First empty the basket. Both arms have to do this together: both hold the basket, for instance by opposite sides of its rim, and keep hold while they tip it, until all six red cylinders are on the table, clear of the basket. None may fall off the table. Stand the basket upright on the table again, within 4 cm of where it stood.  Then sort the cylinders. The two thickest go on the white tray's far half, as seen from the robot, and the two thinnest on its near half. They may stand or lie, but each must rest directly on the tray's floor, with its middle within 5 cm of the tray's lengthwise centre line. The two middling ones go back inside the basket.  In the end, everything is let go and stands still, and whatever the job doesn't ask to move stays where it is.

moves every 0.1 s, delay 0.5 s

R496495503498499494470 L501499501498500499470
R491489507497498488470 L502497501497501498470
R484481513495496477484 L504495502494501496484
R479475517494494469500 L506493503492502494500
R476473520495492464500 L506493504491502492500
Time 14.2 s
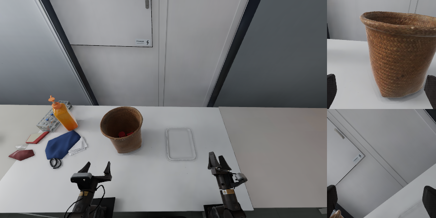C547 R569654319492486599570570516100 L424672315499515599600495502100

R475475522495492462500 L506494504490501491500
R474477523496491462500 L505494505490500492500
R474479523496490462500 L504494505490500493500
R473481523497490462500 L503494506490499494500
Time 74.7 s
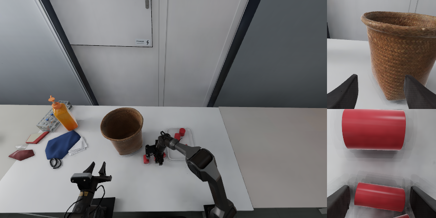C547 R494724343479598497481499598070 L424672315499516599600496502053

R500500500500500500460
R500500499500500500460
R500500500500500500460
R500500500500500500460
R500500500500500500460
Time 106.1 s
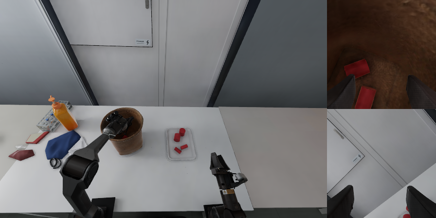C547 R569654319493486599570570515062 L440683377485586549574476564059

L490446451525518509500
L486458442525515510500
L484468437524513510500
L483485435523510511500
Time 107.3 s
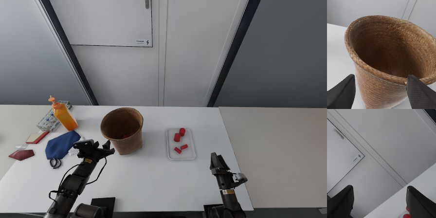C547 R569654319493486599569570515062 L429654330503538592598482504059

L501499497508500502500
L503490500506501500500
L503488500506501499500
L503489500505501499500
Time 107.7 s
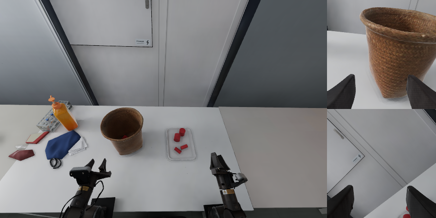C547 R569654319493486599569570515062 L424670316499523597600493502059

L503490501505501499500
L502492501504500499500
L501494500
L501497500
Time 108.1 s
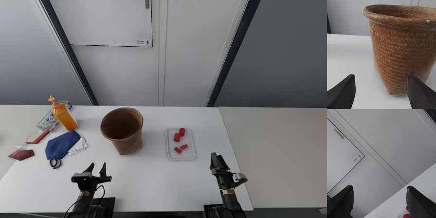C547 R569654319493486599569570515062 L424674315498520598600497502059

hold
hold
hold
hold
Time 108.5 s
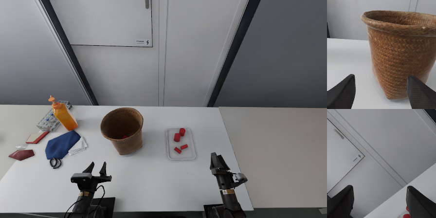C547 R569654319493486599569570515062 L424672315499516599600496502059

hold
hold
hold
hold
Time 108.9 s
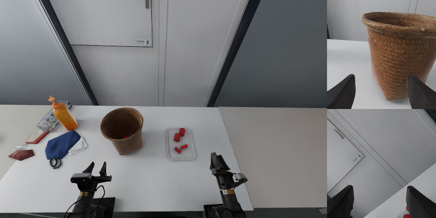C547 R569654319493486599569570515062 L424672315499515599600496501059

hold
hold
hold
hold
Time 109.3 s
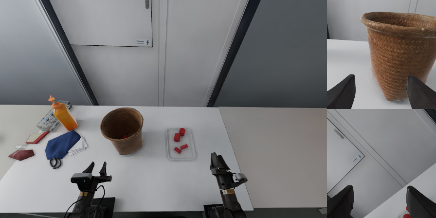C547 R569654319493486599569570515062 L424672315499515599600496501059

hold
hold
hold
hold
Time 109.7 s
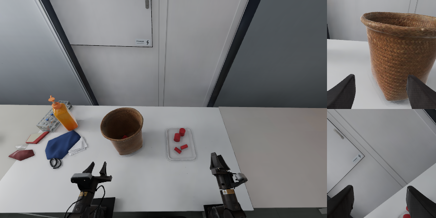C547 R569654319493486599569570515062 L425672315499515599600496502059

hold
hold
hold
hold
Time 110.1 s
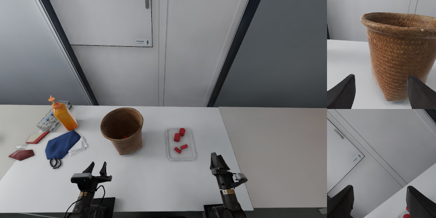C547 R569654319493486599569570515062 L425672315499515599600496502059

hold
hold
hold
hold
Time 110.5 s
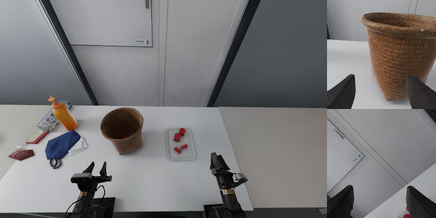C547 R569654319493486599569570515062 L425672315499515599600496502059

hold
hold
hold
hold
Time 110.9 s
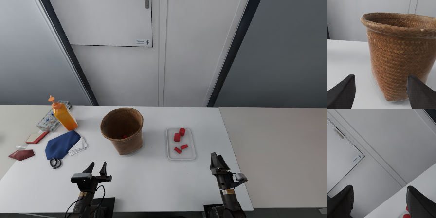C547 R569654319493486599569570515062 L425672315499515599600496502059

done
